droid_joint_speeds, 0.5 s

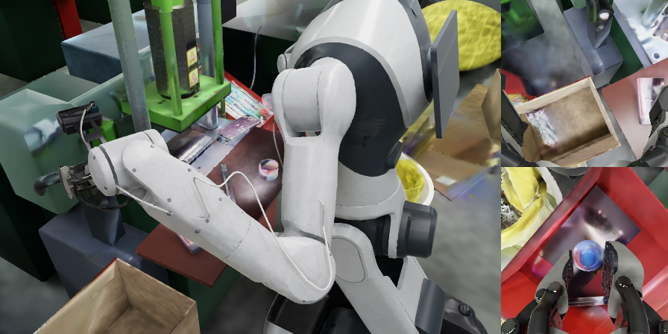R joints -9 -19 -23 -85 -130 -43 -52, 259 -364 89, -31 36 -88, 73 68 2, 29. L joints 101 -53 -144 -121 12 -33 -80, 357 445 419, 76 -30 -58, -40 -92 -4, 121. Camera -201 840 922, 38 -69 -62, -87 -48 1

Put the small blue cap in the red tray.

[-0.16, -0.29, -0.22, 0.38, 0.00, 0.38, 0.05, 1.00, 0.00, 0.00, 0.00, 0.00, 0.00, 0.00, 0.00, 0.00]
